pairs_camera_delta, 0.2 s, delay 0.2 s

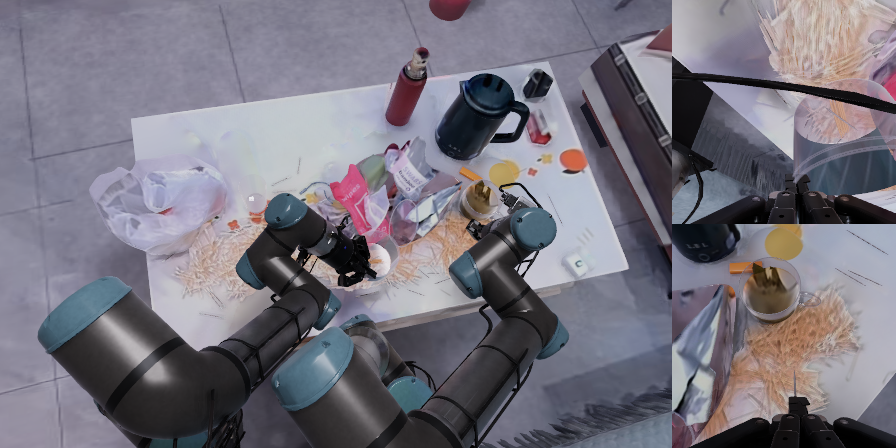R 348 44 1118, 2 12 99, 81 57 -9, 1. L 81 118 1121, 61 47 64, 33 -88 33, 4. Camera 1236, 9 -32 -94

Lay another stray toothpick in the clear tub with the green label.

R: position x=-157 y=-11 z=-66 rotation rx=-20.5 ry=-10.0 rz=+27.2 grip=-1 | L: position x=+0 y=+0 z=+0 rotation rx=-0.1 ry=-0.1 rz=+0.0 grip=-4
